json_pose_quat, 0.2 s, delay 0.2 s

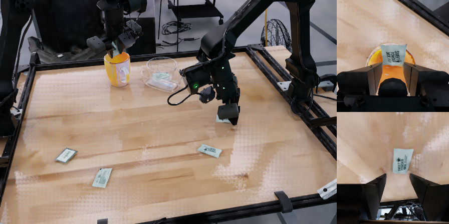R -65 -213 23, -11 -32 -94, 94 -33 0, 51. L 227 118 117, 26 5 -96, 52 -85 10, 31. Camera -758 120 616, 78 -15 -61, -18 -98 0
{"right": {"position": [-0.065, -0.213, 0.023], "rotation": [0.100, 0.804, 0.569, -0.140], "gripper": 0.051}, "left": {"position": [0.227, 0.118, 0.117], "rotation": [0.014, 0.951, 0.277, 0.134], "gripper": 0.031}}

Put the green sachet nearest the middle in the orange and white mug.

{"right": {"position": [-0.065, -0.213, 0.015], "rotation": [0.103, 0.806, 0.565, -0.143], "gripper": 0.053}, "left": {"position": [0.227, 0.118, 0.096], "rotation": [0.014, 0.952, 0.275, 0.135], "gripper": 0.018}}
